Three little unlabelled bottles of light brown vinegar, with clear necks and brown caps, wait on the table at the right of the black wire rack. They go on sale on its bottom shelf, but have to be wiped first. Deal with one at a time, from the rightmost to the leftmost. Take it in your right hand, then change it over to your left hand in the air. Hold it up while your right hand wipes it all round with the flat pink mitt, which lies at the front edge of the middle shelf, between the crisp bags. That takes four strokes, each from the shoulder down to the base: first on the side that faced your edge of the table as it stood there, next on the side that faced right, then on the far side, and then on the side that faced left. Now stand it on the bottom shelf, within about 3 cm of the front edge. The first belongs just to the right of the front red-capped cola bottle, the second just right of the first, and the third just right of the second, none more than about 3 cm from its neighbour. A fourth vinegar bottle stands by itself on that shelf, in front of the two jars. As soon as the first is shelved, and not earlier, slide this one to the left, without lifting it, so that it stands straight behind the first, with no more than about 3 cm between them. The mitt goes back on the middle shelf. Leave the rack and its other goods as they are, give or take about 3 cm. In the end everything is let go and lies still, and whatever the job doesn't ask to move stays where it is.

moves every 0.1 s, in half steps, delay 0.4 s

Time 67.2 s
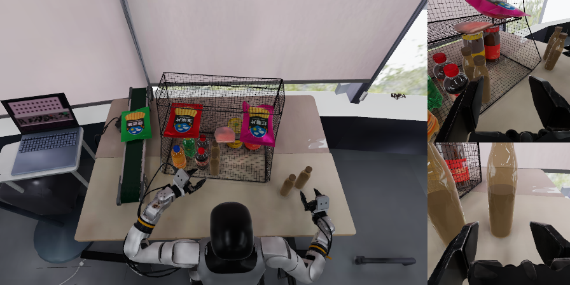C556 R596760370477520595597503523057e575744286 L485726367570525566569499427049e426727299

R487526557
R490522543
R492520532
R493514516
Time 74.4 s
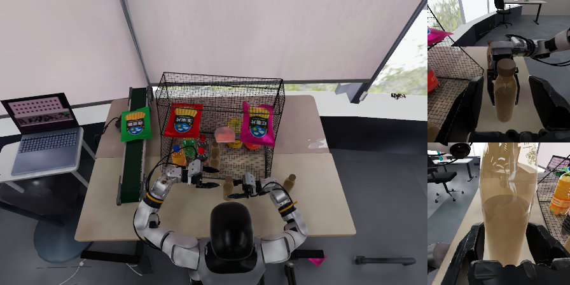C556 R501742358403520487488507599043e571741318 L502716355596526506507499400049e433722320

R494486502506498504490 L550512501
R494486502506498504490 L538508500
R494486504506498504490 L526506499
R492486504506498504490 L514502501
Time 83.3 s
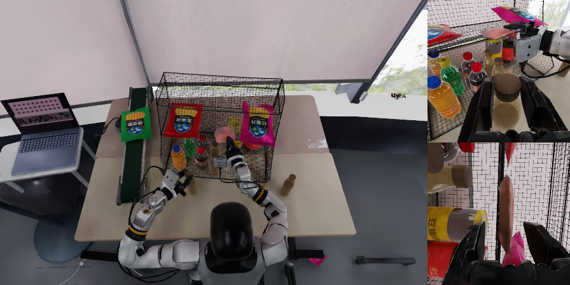C556 R505722411474515595496401514042e552736336 L474718365558526578580499441026e424723292

R496500498500498502490
R496500498500498502490
R496500498
hold
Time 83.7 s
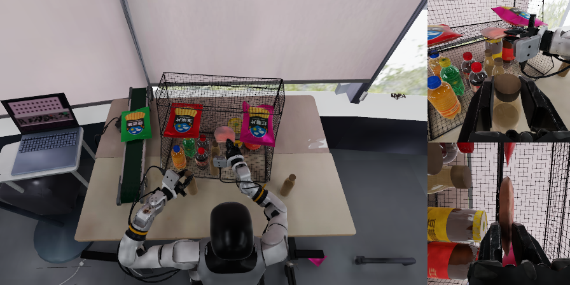C556 R505722411474514595496401514010e552736336 L474718365558526578580499441026e424723292

hold
hold
hold
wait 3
R500494500
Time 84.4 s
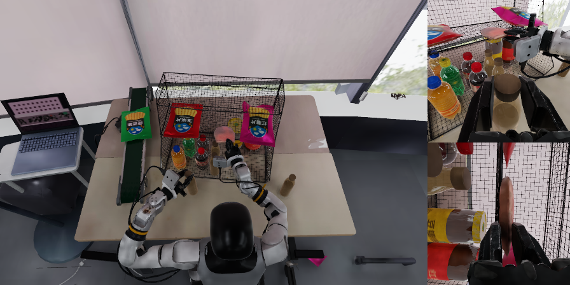C556 R504722410473514595497401514010e552736336 L474718365558526578580499441026e424723292

R500486498
R499476482
R498466466
R497470444
R496478430502502500490
R502494430499496516490
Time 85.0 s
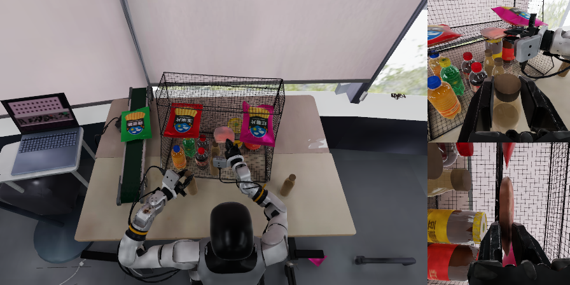C556 R504720408472515595498401515010e553736336 L474718365558526578580499441026e424723292

R512504437494490530490
R519508449490486537490 L508500500
R518500457490484541490 L514500501
R516502463490482541490 L530500502
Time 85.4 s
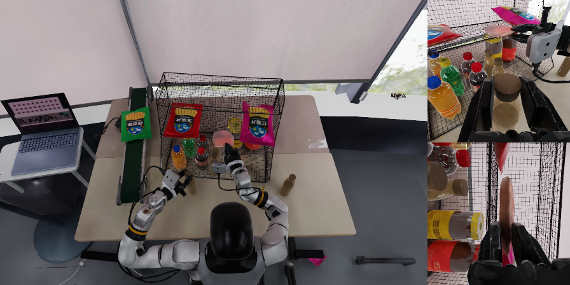C556 R503717399471514594500401515010e554738334 L474718365558526578580499441026e424722292

R514504463488482539490 L544502499500500500490
R514506465486480539490 L554504497
R514508465484480539490 L558506497498498498490
R512508467484480539490 L560506497
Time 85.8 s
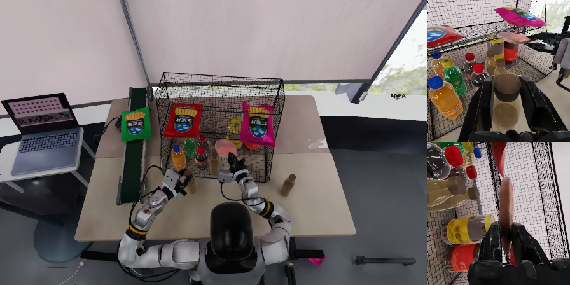C556 R507720391460513591522405524010e558744326 L475717366556526578581500442026e424722294

R510508467482480539490 L560506499496498498490
R510510467480478537490 L560510499494496500490
R512510465480478537490 L560516499492496500490
R510510465478476537490 L560520497492498500490
